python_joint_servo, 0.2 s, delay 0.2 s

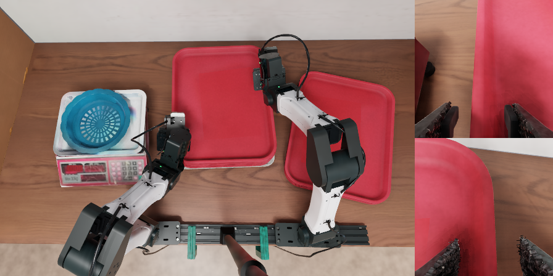R joints 17 120 82 -5 17 2, 546 -144 107, 75 -9 -65, 3 -98 18, 42. L joints -27 78 25 14 -28 -9, 338 177 108, 83 12 -54, 3 -98 -17, 35. Camera 32 45 916, 31 2 -95, 1 -100 -2
right.servo_j([0.288, 2.093, 1.426, -0.082, 0.295, 0.038])
right.gripper.move(0.042)
left.servo_j([-0.472, 1.356, 0.440, 0.249, -0.485, -0.152])
left.gripper.move(0.035)

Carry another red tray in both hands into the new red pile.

right.servo_j([0.292, 2.097, 1.425, -0.076, 0.298, 0.029])
right.gripper.move(0.016)
left.servo_j([-0.472, 1.357, 0.431, 0.269, -0.486, -0.147])
left.gripper.move(0.017)
